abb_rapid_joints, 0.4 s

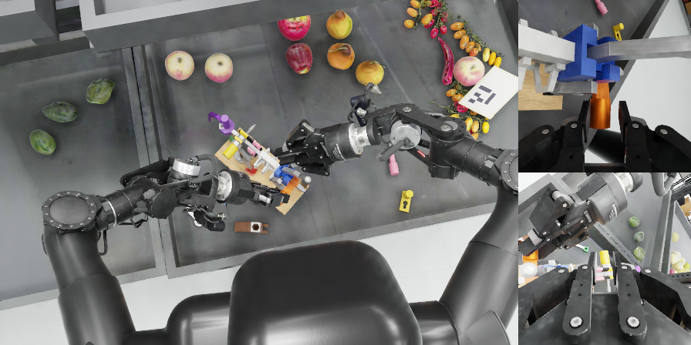R joints 76 -36 -12 79 21 36 -20, 354 -44 346, 2 83 -56, 63 42 65, 21. L joints -63 16 8 -73 -114 26 13, 292 -36 225, -8 -76 -65, -51 -53 68, 32. Camera 95 30 1314, 23 -2 -97, -9 -100 0
T_ROB_R: MoveAbsJ [76.2,-36.5,-12.2,78.8,20.9,35.6,-20.2], vmax, fine, tool0;
T_ROB_R: g_MoveTo 21.1;
T_ROB_L: MoveAbsJ [-63.4,15.5,7.6,-73.5,-114.0,25.8,13.2], vmax, fine, tool0;
T_ROB_L: g_MoveTo 32.2;

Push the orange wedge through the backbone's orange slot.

T_ROB_R: g_MoveTo 20.3;
T_ROB_L: MoveAbsJ [-63.8,17.2,7.6,-74.9,-114.0,26.4,13.2], vmax, fine, tool0;
T_ROB_L: g_MoveTo 31.3;
